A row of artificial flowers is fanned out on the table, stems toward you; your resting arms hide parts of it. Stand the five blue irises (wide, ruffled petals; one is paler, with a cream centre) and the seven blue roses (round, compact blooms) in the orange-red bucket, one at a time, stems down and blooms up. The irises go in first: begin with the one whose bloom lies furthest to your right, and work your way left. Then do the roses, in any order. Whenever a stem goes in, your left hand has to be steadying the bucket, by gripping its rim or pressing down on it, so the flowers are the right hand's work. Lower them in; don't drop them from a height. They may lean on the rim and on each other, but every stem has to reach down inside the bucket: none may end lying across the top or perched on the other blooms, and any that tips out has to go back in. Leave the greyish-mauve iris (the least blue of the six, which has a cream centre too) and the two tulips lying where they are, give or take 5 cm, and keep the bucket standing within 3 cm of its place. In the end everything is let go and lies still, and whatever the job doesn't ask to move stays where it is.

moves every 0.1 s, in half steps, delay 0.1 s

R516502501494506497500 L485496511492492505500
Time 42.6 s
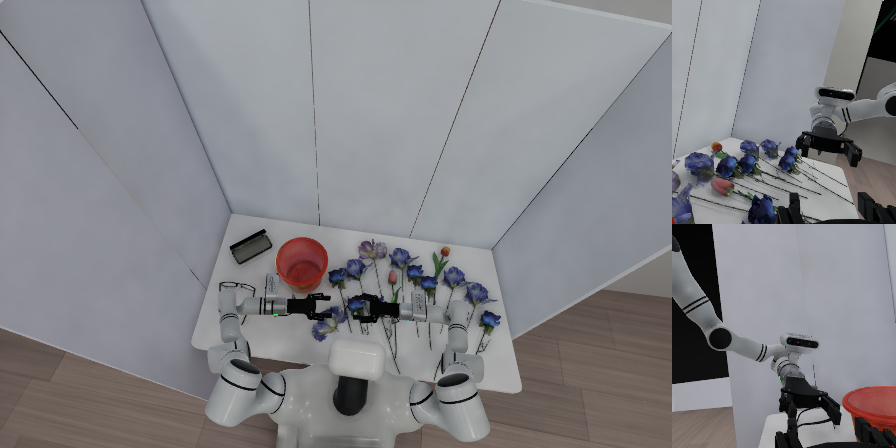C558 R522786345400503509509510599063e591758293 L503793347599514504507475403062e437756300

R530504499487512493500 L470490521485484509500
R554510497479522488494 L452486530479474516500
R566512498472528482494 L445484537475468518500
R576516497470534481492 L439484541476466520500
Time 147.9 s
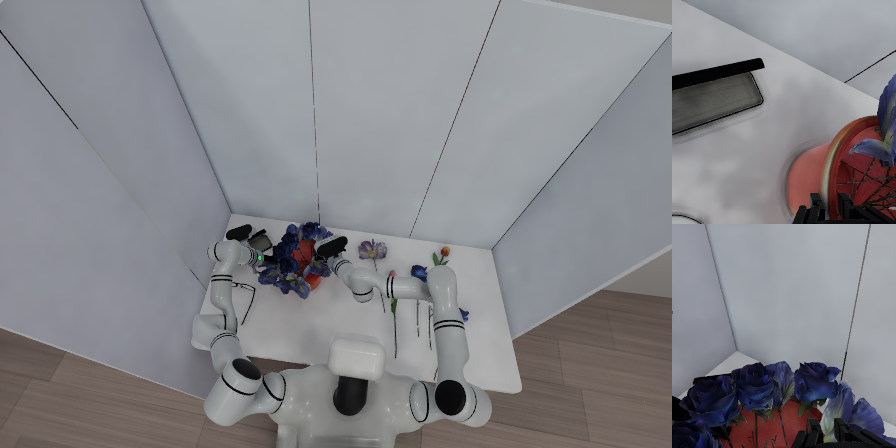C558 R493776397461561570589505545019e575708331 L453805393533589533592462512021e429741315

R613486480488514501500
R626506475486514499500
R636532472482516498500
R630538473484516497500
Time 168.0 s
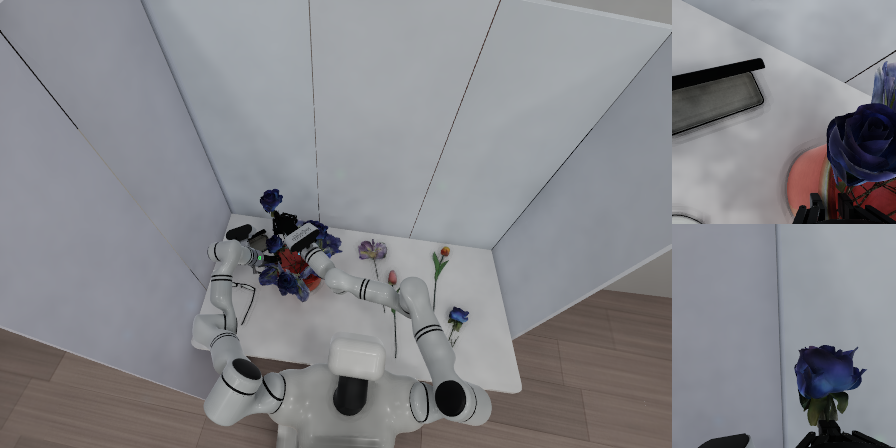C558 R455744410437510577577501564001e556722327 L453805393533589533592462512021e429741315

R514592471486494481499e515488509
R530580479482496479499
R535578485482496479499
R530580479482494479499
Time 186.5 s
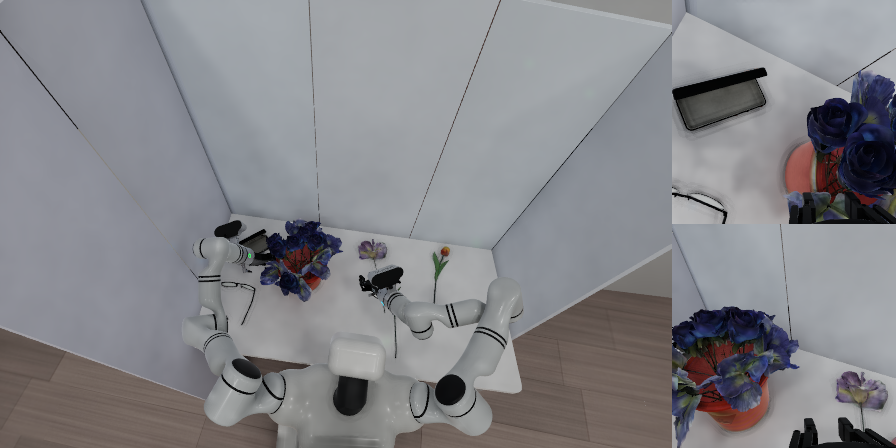C558 R532780370467567566593509537029e608703320 L447788387533589532592462512036e422738314

L469416444
L477426420
L483436403
L489458415
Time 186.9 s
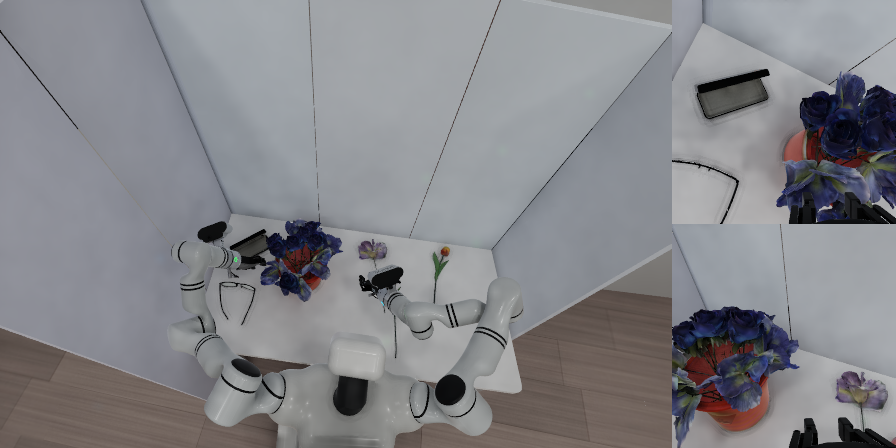C558 R532780370467567566593509537029e608703320 L442772374533589533592461512036e416734310

L492470436e458484461
L497484468e466482473
L493496491
hold
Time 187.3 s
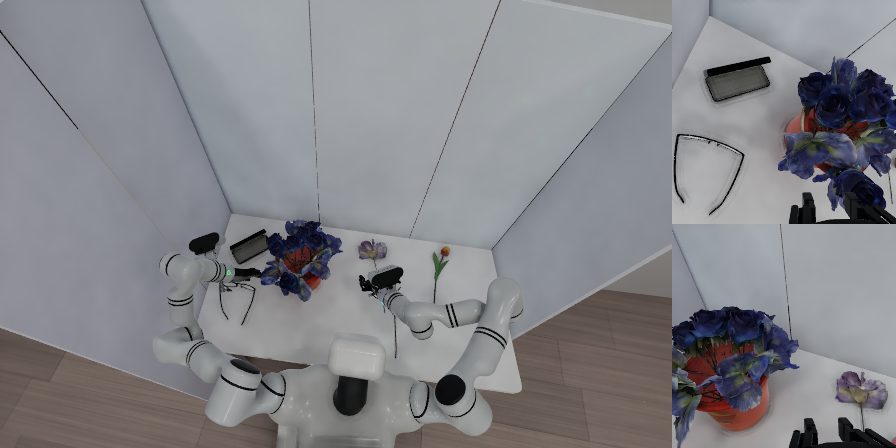C558 R532780370467567566593509537029e608703320 L441767363533589532592462512036e410733304

hold
hold
hold
hold
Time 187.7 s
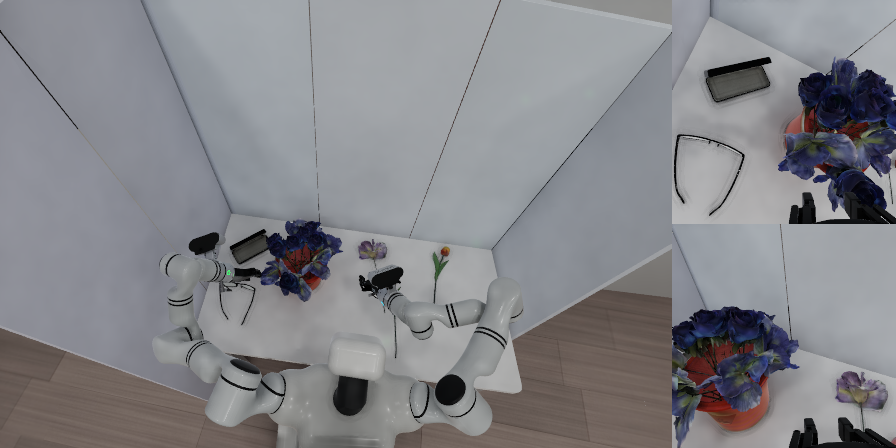C558 R532780370467567566593509537029e608703320 L441767363533589532592462512036e410733304

hold
hold
hold
hold
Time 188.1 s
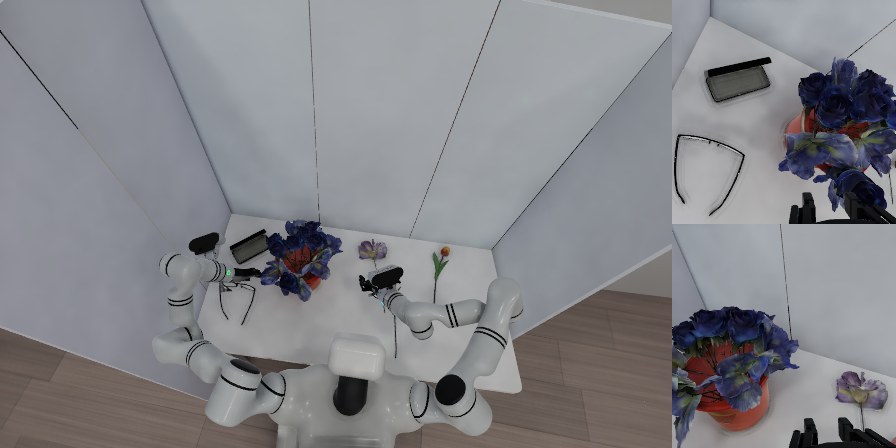C558 R532780370467567566593509537029e608703320 L441767363533589532592462512036e410733304

hold
hold
hold
hold
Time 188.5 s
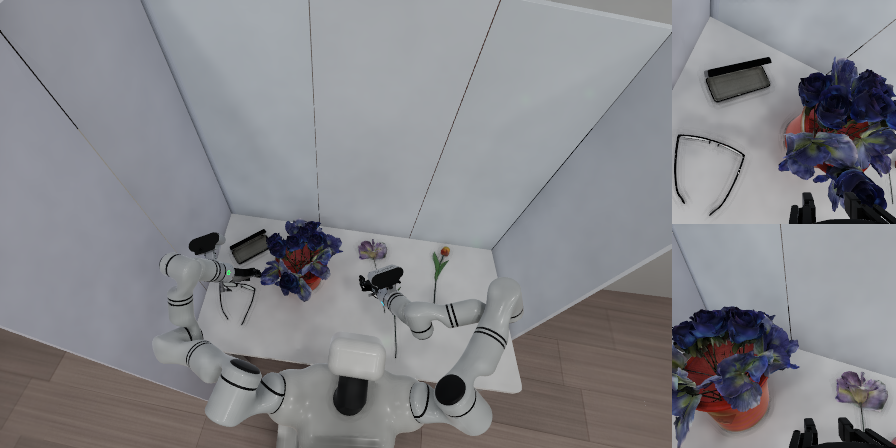C558 R532780370467567566593509537029e608703320 L441767363533589532592462512036e410733304

done
